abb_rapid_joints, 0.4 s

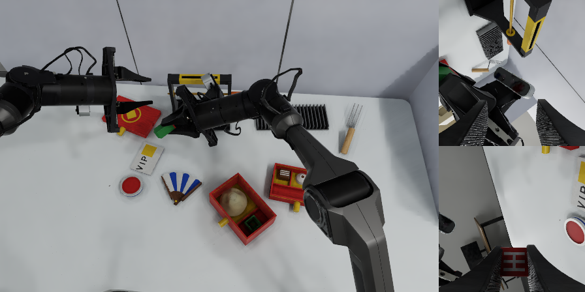R joints 24 140 -119 69 64 6, 437 93 167, -5 91 -41, -23 -41 -88, 20. L joints 1 110 -86 -69 58 -38, 471 139 242, 40 -78 -47, 81 6 59, 39. Camera 11 -37 827, 50 2 -87, 5 -100 0
T_ROB_R: MoveAbsJ [24.2,139.6,-118.6,68.6,63.6,6.2], vmax, fine, tool0;
T_ROB_R: g_MoveTo 19.7;
T_ROB_L: MoveAbsJ [0.5,110.0,-85.6,-69.3,58.0,-38.2], vmax, fine, tool0;
T_ROB_L: g_MoveTo 39.4;

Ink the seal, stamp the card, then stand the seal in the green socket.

T_ROB_R: MoveAbsJ [21.7,139.2,-120.0,73.6,62.9,24.3], vmax, fine, tool0;
T_ROB_R: g_MoveTo 0.0;
T_ROB_L: g_MoveTo 40.0;
